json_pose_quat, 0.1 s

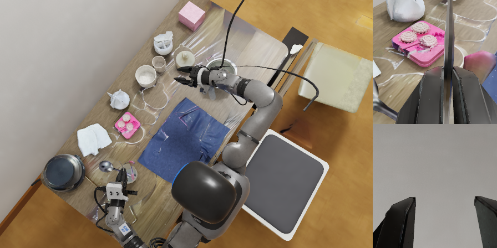R 324 -291 229, 88 25 -41, -27 96 1, 32. L 298 93 135, 49 -84 -24, -86 -51 2, 4. Camera 56 49 1202, 14 -20 -97, -82 -57 0
{"right": {"position": [0.324, -0.291, 0.229], "rotation": [0.536, -0.111, 0.834, 0.077], "gripper": 0.032}, "left": {"position": [0.298, 0.093, 0.135], "rotation": [0.312, 0.685, -0.386, 0.534], "gripper": 0.004}}

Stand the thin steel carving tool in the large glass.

{"left": {"position": [0.295, 0.093, 0.126], "rotation": [0.312, 0.687, -0.390, 0.527], "gripper": 0.000}}
